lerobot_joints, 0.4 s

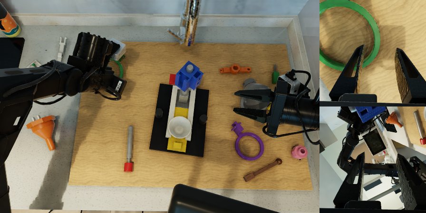R joints 19 110 -95 11 61 67, 428 -50 210, 2 96 -26, -44 -23 -87, 37. L joints -8 106 -77 7 0 8, 474 271 58, 48 -12 -87, -25 -97 0, 35. Camera 194 62 706, 34 10 -93, 27 -96 0
{"right_j1.pos": 19.0, "right_j2.pos": 109.9, "right_j3.pos": -95.3, "right_j4.pos": 11.5, "right_j5.pos": 61.0, "right_j6.pos": 67.0, "right_grip.pos": 40, "left_j1.pos": -7.7, "left_j2.pos": 105.7, "left_j3.pos": -77.1, "left_j4.pos": 7.3, "left_j5.pos": -0.3, "left_j6.pos": 8.5, "left_grip.pos": 37}

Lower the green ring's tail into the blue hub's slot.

{"right_j1.pos": 18.4, "right_j2.pos": 113.1, "right_j3.pos": -105.7, "right_j4.pos": 35.9, "right_j5.pos": 63.9, "right_j6.pos": 81.5, "right_grip.pos": 33, "left_j1.pos": -7.7, "left_j2.pos": 105.7, "left_j3.pos": -77.2, "left_j4.pos": 7.3, "left_j5.pos": -0.5, "left_j6.pos": 8.5, "left_grip.pos": 36}
